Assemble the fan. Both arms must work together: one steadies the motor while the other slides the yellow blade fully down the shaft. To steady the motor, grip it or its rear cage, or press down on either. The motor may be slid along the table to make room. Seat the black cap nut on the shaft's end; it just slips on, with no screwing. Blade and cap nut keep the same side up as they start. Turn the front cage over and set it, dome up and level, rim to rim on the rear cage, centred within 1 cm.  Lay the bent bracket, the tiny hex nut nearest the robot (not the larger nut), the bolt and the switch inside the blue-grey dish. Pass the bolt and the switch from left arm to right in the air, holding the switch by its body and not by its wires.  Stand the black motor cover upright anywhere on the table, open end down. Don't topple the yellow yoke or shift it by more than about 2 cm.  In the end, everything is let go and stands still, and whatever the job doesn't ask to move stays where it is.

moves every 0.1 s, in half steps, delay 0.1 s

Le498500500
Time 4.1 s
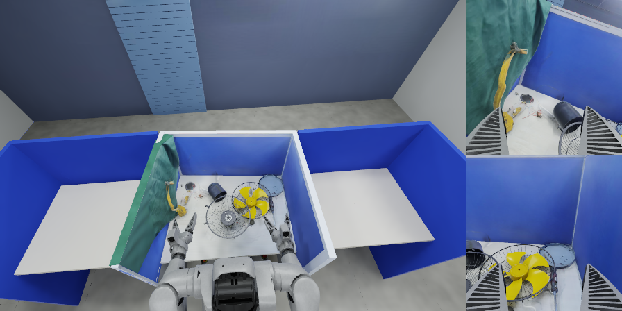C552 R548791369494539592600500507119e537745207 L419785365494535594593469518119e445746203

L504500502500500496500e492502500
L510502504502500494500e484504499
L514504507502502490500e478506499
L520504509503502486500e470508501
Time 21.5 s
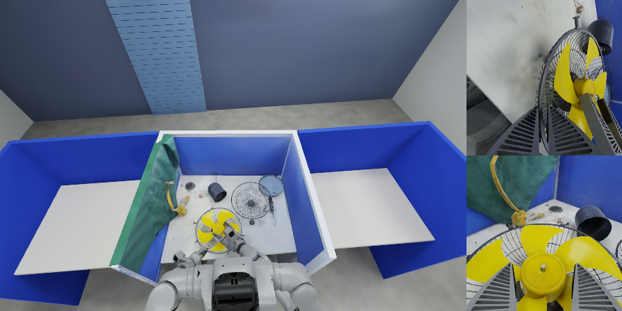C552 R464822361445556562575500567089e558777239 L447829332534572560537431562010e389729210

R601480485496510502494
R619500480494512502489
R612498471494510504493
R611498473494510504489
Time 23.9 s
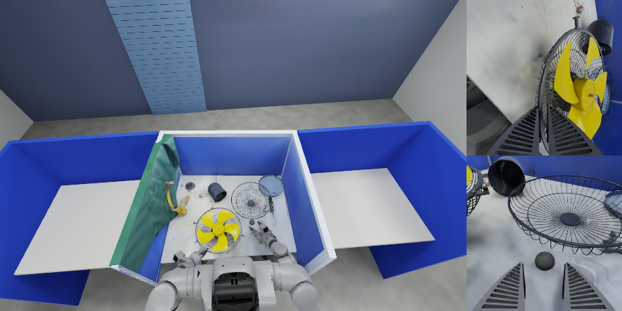C552 R521853378463562569589500546060e562775237 L447829332534572560537431562010e389729210

hold
hold
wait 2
R496502510500500500495
R491504520500500500495
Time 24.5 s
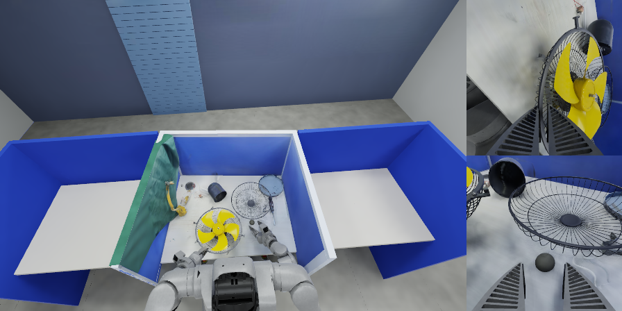C552 R521853378463562570589500547059e562776238 L447829332534572560537431562010e389729210

R497506516498500500492
R499508512498500498494
R497508512
R495508512
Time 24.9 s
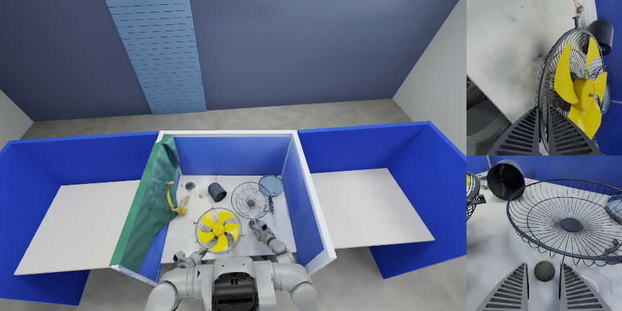C552 R519852382463561570588500547048e561777241 L447829332534572560537431562010e389729210

R500508508
R502512504
R502516502
R502514500
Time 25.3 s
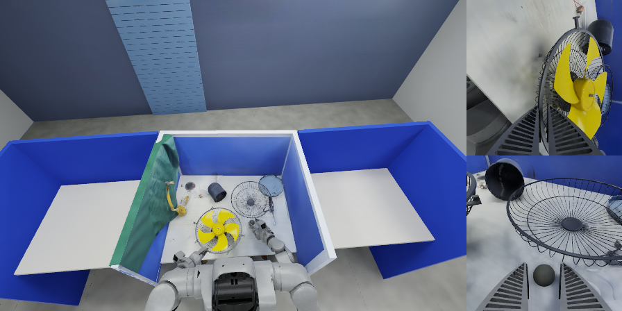C552 R519854384463562570588500547048e560778243 L447829332534572560537431562010e389729210

R502508500
R502508498
R502508498
R500508498
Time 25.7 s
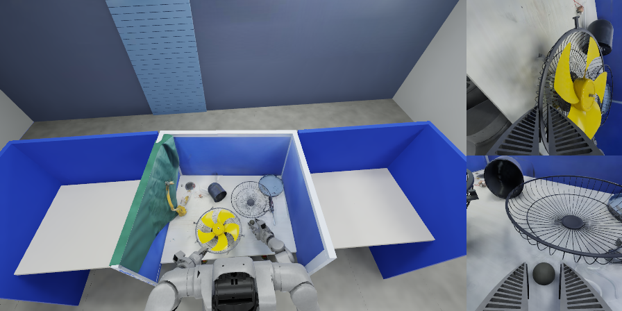C552 R519855384463562570588500547048e560779243 L447829332534572560537431562010e389729210

R500506500500500500495
R502506500500500500495
R502504498500500500492
R502504498500500500492
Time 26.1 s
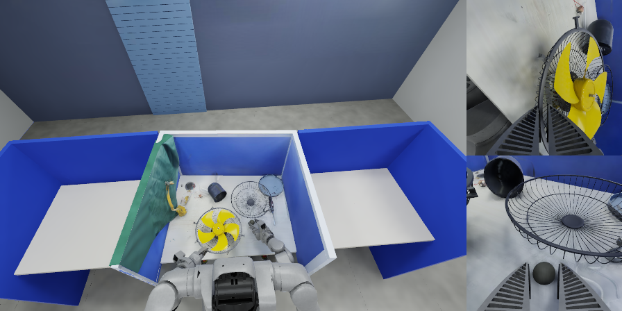C552 R518855384463562570588500547041e560779243 L447829332534572560537431562010e389729210

R502504498498500500492
R502506496498500500492
R502504498498500500492
R500500498500500500492
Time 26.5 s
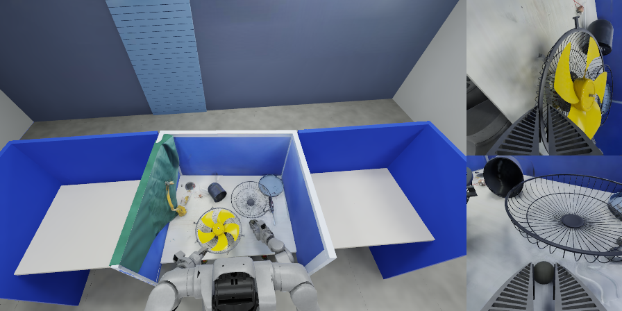C552 R519856384464562570588500547029e560779243 L447829332534572560537431562010e389729210

R500500498500500500495
R500500500500500500495
R500500500500500500506
hold
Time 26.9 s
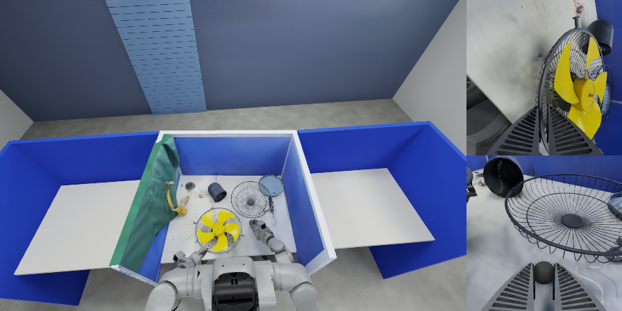C552 R519856384464562570588500547029e560778242 L447829332534572560537431562010e389729210

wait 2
R509480480
R516460463
R499432448498492510500
R475412441497484522500
R465400438499480526500
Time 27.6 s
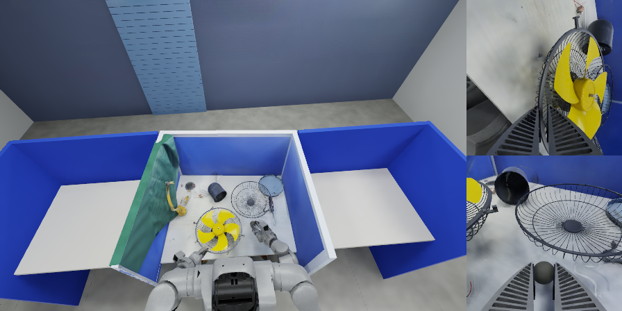C552 R519845377458560568587504550029e563774237 L447829332534572560537431562010e389729210

R459398436499478526500
R449404445499480520500
R442416455499484516500
R425442470500488504500
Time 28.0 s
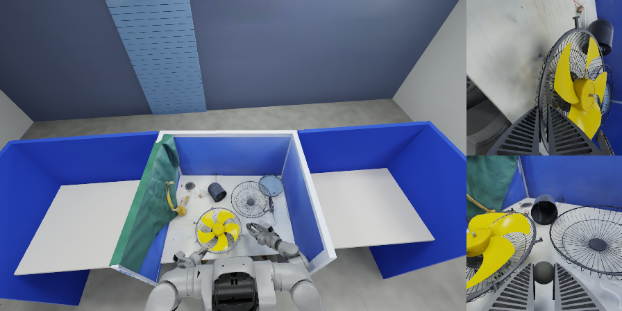C552 R510825366440552561577518561029e568769231 L447829332534572560537431562010e389729210

R415460482502492494500
R402472495503496486500
R400480505503498482500
R399480511505496480500
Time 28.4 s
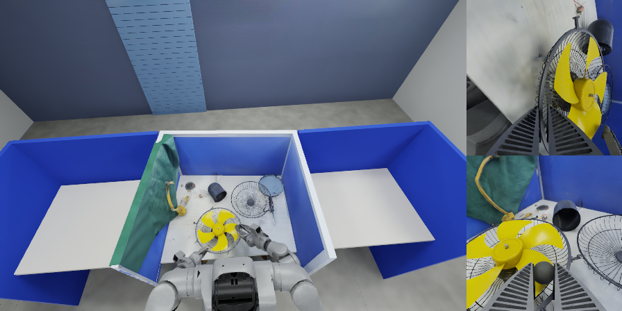C552 R491819361439555557575515565029e566771233 L447829332534572560537431562010e389729210

R403478515507496478500
R411480516507498480500
R419482516507500484500
R441496511504502492500
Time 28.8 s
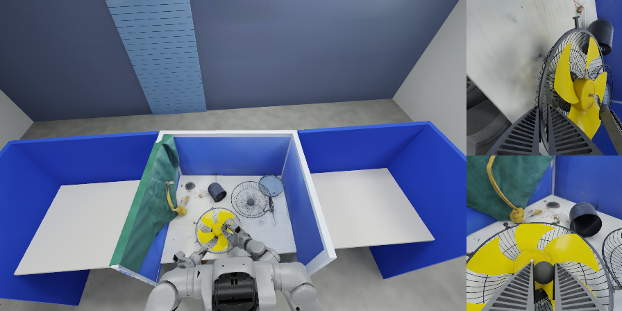C552 R471817361446562557574503567029e559780245 L447829332534572560537431562010e389729210

R462512504
R482512499
R494502502
hold
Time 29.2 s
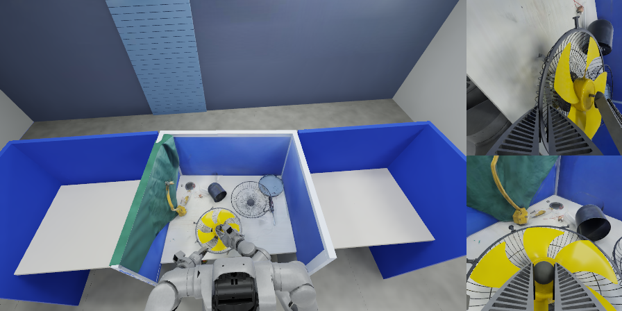C552 R464818361447562558574501567029e553782248 L447829332534572560537431562010e389729210

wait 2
R498502502
R498508502
R498510500
R500512498
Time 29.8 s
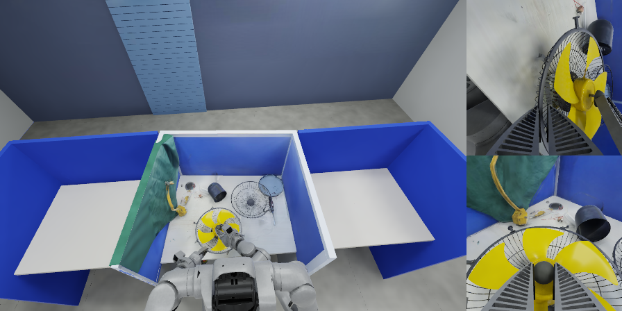C552 R463819361447562558575501567029e553782248 L447829332534572560537431562010e389729210

R502514498
R504512500
R502510500
R500508500
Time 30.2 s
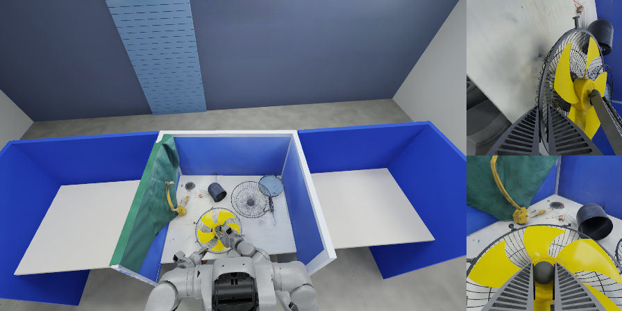C552 R463821361447562558574501567029e554782248 L447829332534572560537431562010e389729210

R506508502
R510510502
R510508502
R502510496
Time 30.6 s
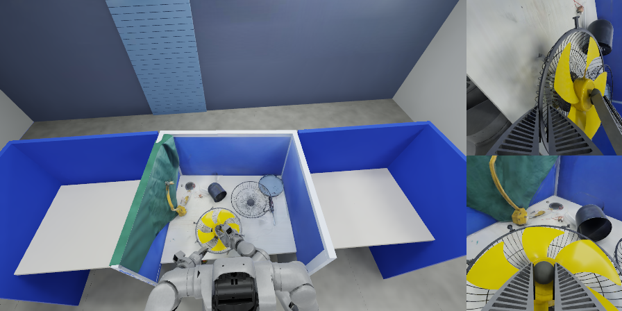C552 R463821362447561559575500566029e554782248 L447829332534572560537431562010e389729210

R496510494
R500510496
R504510498
R504508498
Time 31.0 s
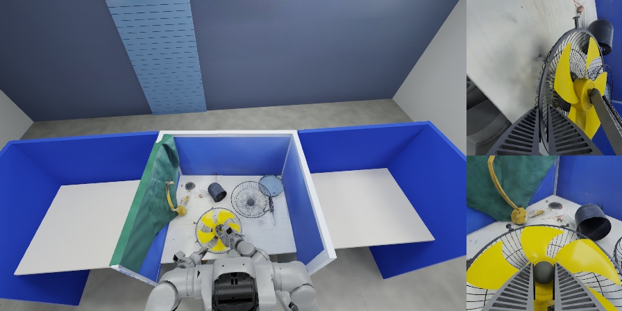C552 R463821362448561559575500566029e554782248 L447829332534572560537431562010e389729210

R502508498
R498508498
R498510498
R500512498
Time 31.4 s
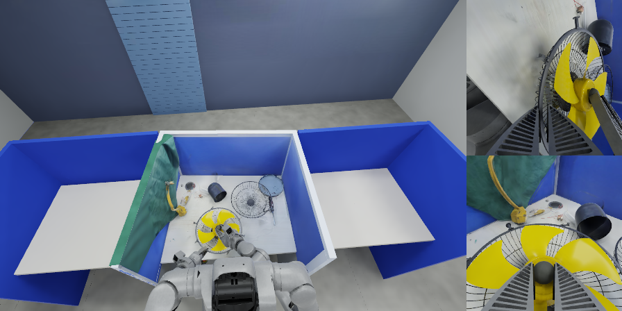C552 R463822362448562559575500566029e554782248 L447829332534572560537431562010e389729210

R500510498
R500506496
R500504496
R500502498
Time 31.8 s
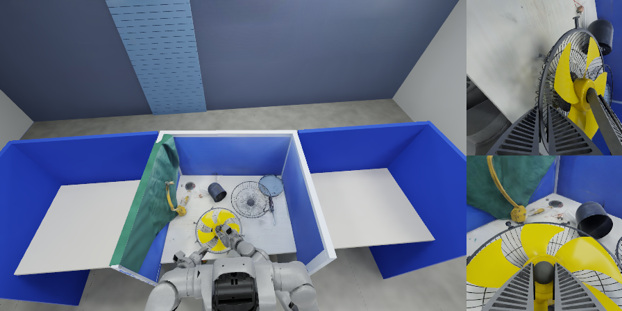C552 R463823362448562559575500566029e554782247 L447829332534572560537431562010e389729210

hold
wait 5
R500502498500498500518 L500500500500498500526
R500502498500498500518 L500500500500498500526
R508470492502500500512 L500502498500500500516
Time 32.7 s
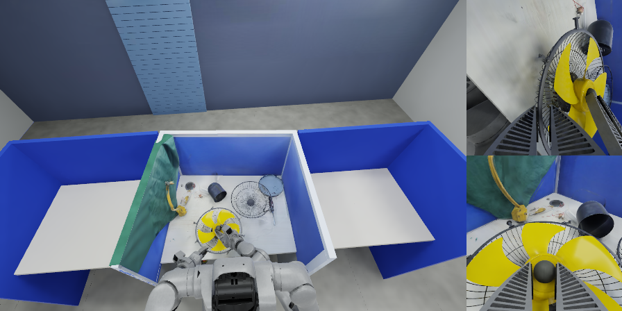C552 R463824361447562558574501567039e555781247 L447829332534572560536431562025e389728210

R517438485
R560448509512508507500 L495488486
R598476539521516513500 L487472475
R610494537525518517500 L490464465
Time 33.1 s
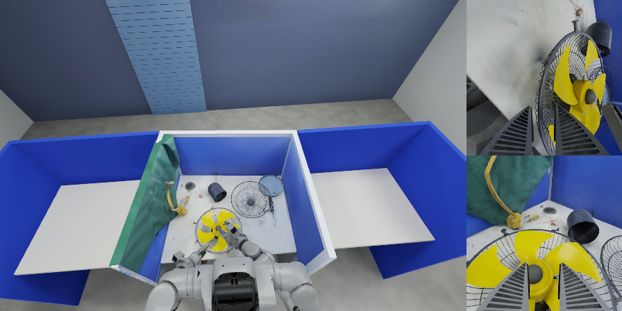C552 R472815365448556564578499563045e558779243 L445827331534572561537431562034e390726209

R605502527523516517500 L490466461
R601502527521518519500 L474456495517504519500
R599500531519520523500 L457446528536508538500e566470453
R591500529511522531500 L448438543544508544505e578484452
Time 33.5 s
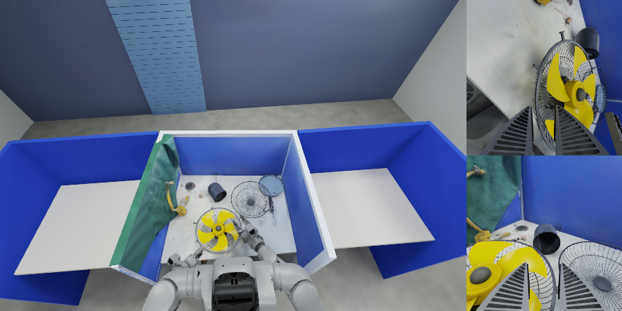C552 R495813374452538579586499552046e567767228 L440819329529569566546429554034e394715204

R585500528504524536500 L446440545542508544505
R571504526494528546500 L440444545540508546505
R563506521487530553500 L436448543536508548500
R551508517477532563500 L430460537529510552500e535516488
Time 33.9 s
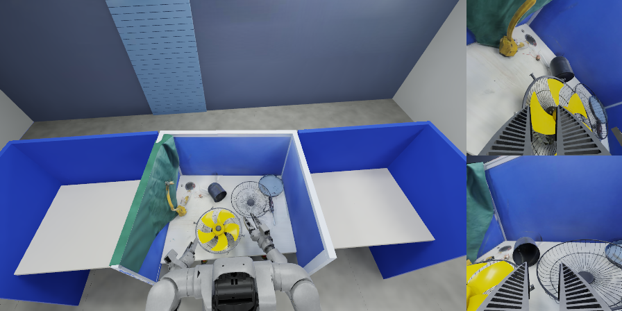C552 R510814379458526587590525535046e560766224 L429807339514554583572437528038e405714197

R543512512471532569500 L430466535525510555500e526524491
R534516508468530573500 L424474532521508559500
R532516506468530573500 L426478530517510561500
R532518506466530572500 L424480530515510561500
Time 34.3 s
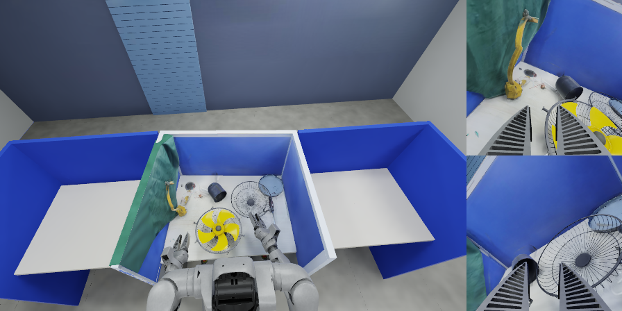C552 R519816382466525590570571507046e549767224 L415801345501542591594469513039e409718196

R534520508466530572500 L422480530515510563500
R532532508459532558500 L453488520510504537500
R530550503450530544500 L486494509504500510500
R526566501439526521500
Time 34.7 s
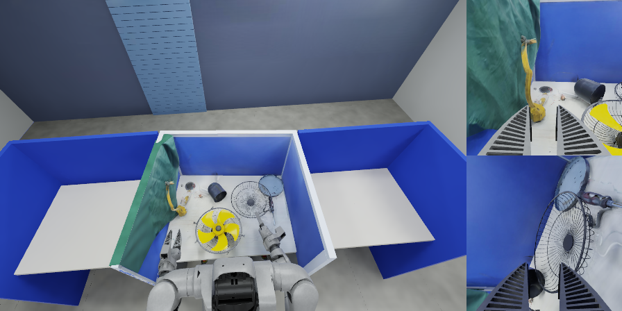C552 R526824382472538588528591470046e538769227 L404798349493534594600501507039e407722198

R528584499430522505500 Le512506497
R518548505454512500500e489538562 Le512506497
R505510512482506501500e504522532
R501494512
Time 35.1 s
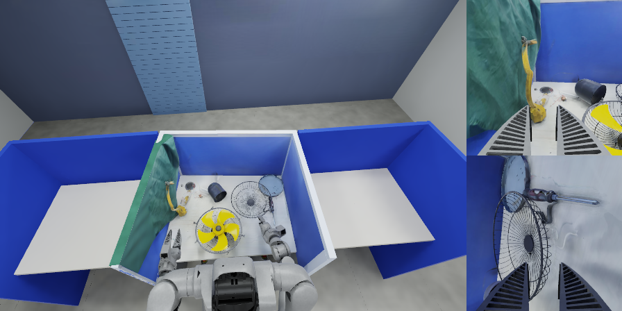C552 R530837381479565573518576437046e531774236 L403798350493534594600501507039e408723197

R500496504
R500496504
R500496504
R500496502
hold
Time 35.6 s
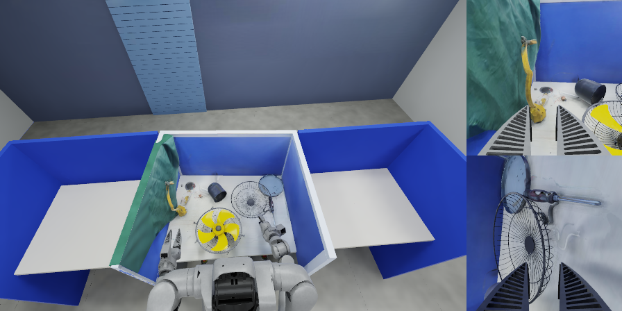C552 R530837382479566573518575437046e532775238 L404798350493534594600501507039e408723197

hold
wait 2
R497516514492500498500
R495532528484500495500
R492534538490500496500
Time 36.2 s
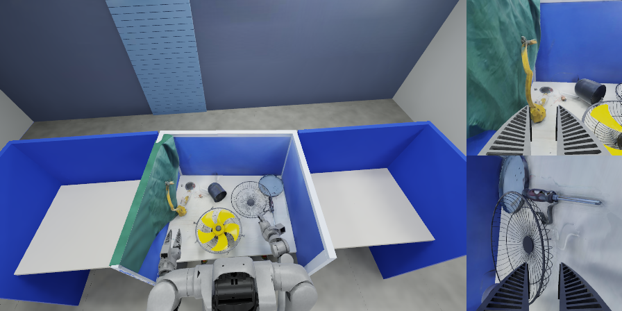C552 R530839383480568570519573434046e532776240 L404798350493534594600501507039e409723197

R492530538e518522537
R492534534e523518527
R494534532
R493520520500500502460
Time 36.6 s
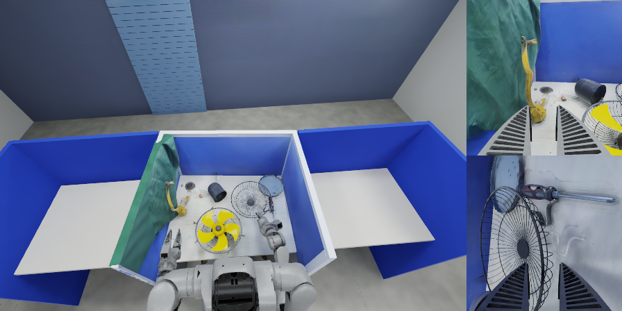C552 R528845390481571568520571432046e534780247 L404798350493534594600501507039e409723197

R498506508500500500460
R502502502500500500474
R500500502500500500487
R500500502498500500491
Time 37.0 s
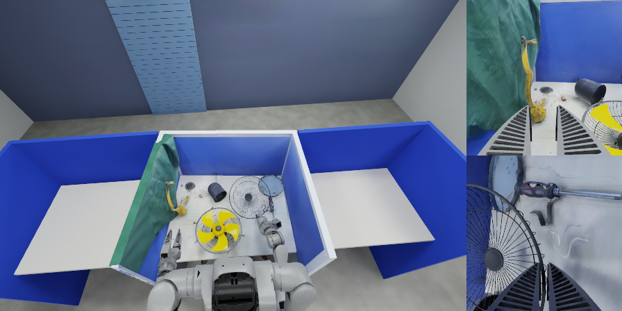C552 R528847392481570568520571432010e534781249 L404798350493534594600501507039e409723197

R500500502498500500491
R500500502500500502491
hold
hold
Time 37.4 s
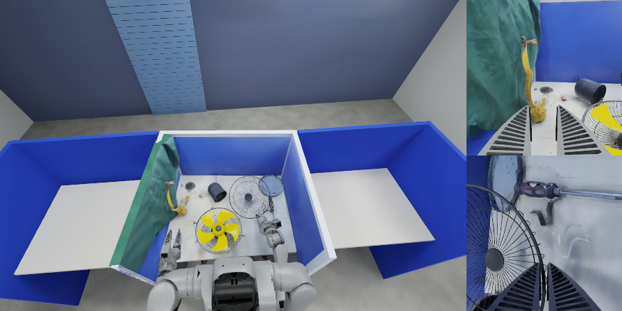C552 R528847392481571568520571432010e534781250 L404798350493534594600501507039e409723197

hold
hold
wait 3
R508462502512496499491
R516424507522492497491
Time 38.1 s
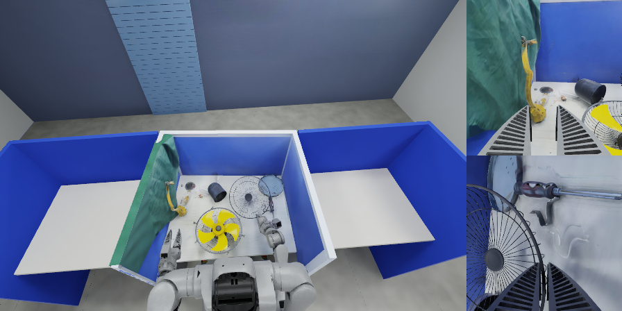C552 R528846392480570569520572433010e535781249 L404798350493534594600501507039e409723197

R512404505533486486491
R504404504537480476491
R494406500542476466491
R484404501546472460491
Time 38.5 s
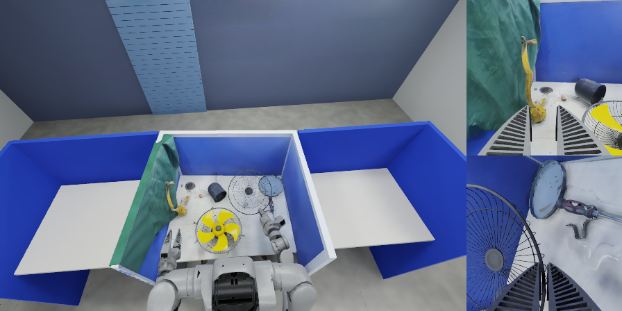C552 R531826395480554582535582455010e541778241 L404798350493534594600501507039e409723197

R480404499546472460491
R486404501546474458491
R484406499546476456491
R484408497546480456491
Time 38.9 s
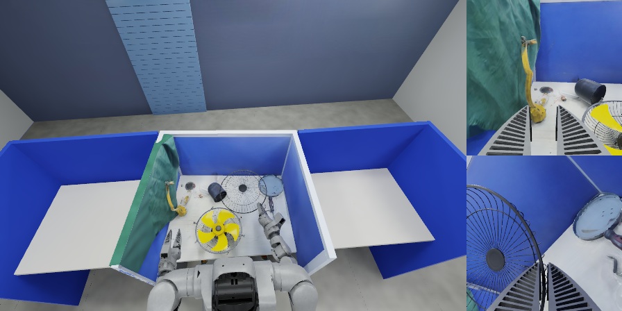C552 R528807396476531592565576491010e551773232 L404798350493534594600501507039e409723197

R484412495544482454491
R484414493544484452491
R483418489545488450491e521486487
R481424487543490450491e514490491
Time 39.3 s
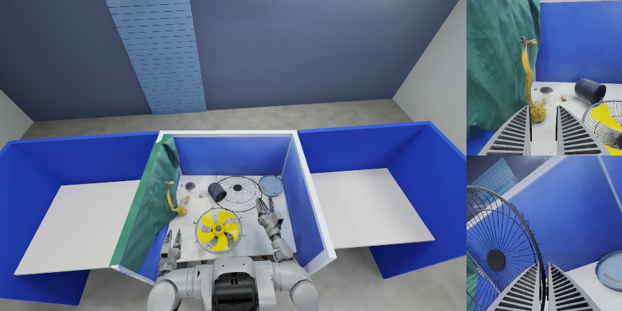C552 R526789395471510595586547521010e559770229 L404798350493534594600501507039e409723197

R481430485543492450492
R479430483543492448491
R473436481545494448492
R467438480545494448491
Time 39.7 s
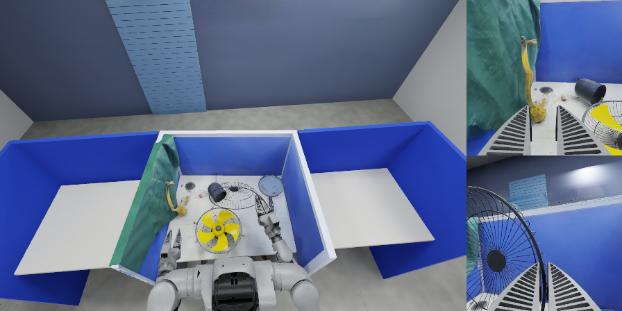C552 R522775393466493594594504534010e562769229 L404798350493534594600501507039e409723197

R459444478545496450491
R453446476547498450491
R443454473546498452492
R437458471546498452492
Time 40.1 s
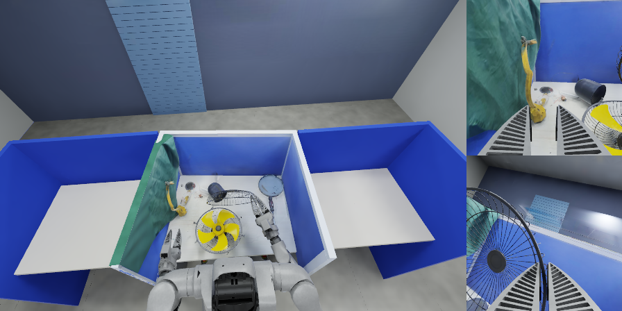C552 R514766388459478588586458530010e564770231 L404798350493534594600501507039e409723197

R429464468548498452491
R424468466548500452491
R422474462546498456491
R424476458544496460491
